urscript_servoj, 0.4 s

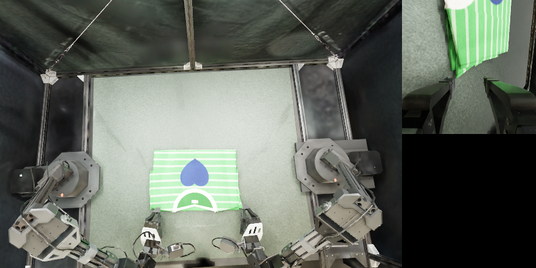R joints 48 31 13 -39 86 67, -144 -159 37, 77 13 -63, 64 -6 77, 38. L joints -49 30 16 43 81 -57, -139 148 37, 73 -23 -65, 65 -8 76, 38. Camera -66 -8 996, 21 -1 -98, -5 -100 0
servoj([0.8373, 0.5391, 0.2242, -0.6739, 1.5011, 1.1753]) # right
rq_move(89) # right
servoj([-0.8474, 0.5201, 0.2801, 0.7467, 1.4053, -1.0017]) # left
rq_move(89) # left

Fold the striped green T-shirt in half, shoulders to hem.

servoj([0.8456, 0.2927, 0.3469, -0.5757, 1.3495, 1.1395]) # right
servoj([-0.8517, 0.2751, 0.3883, 0.6191, 1.2702, -0.9712]) # left
rq_move(87) # left
